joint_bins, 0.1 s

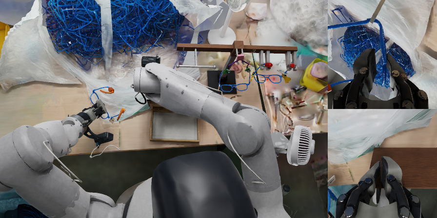R joints -148 106 142 -62 77 57 45, 465 99 163, 26 0 -96, -2 -100 0, 0. L joints -63 -66 113 -131 104 32 -19, 408 307 149, 69 -32 -65, -13 83 -55, 16. Camera 45 54 1144, 34 0 -94, 2 -100 0

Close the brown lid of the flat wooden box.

134 130 124 123 140 124 124 0 128 128 128 128 128 128 128 0
